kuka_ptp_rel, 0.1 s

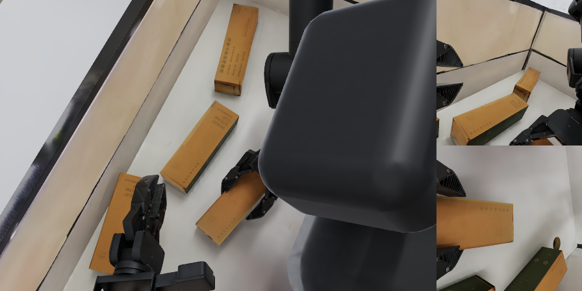R joints 109 -137 -36 -130 -48 2 -37, 145 12 45, 20 71 -67, 96 -27 0, 66. L joints 75 99 33 -137 -19 -5 3, 284 68 213, 31 -84 -44, -48 26 -84, 24. Camera 133 120 901, 11 -24 -97, -90 -44 0

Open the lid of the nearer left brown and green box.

R: GRIP(54.8)
L: PTP_REL {A1 -1.27, A2 5.23, A3 -3.97, A4 1.23, A5 -2.81, A6 1.19, A7 2.36}
L: GRIP(22.1)
